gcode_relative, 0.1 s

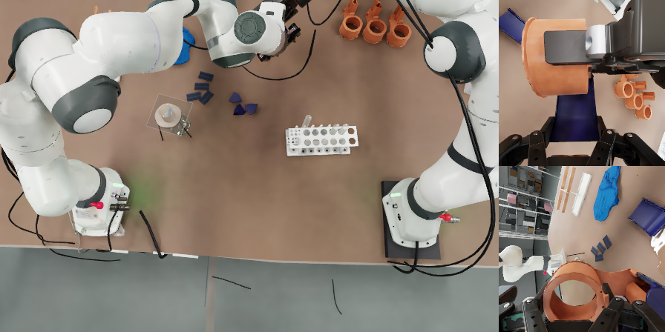R 508 -15 247, -44 74 -50, 37 -36 -86, 78. L 451 -80 219, 45 -31 -84, 43 -75 51, 63. Camera -185 8 1154, 25 1 -97, 3 -100 -1

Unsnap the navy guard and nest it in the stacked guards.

T1 G91 G1 X1.8 Y0.5 Z0.9 A0.1 B-0.3 C-0.2 S38.3
T2 G91 G1 X-3.0 Y-1.8 Z-0.2 A0.0 B0.0 C0.0 S23.1
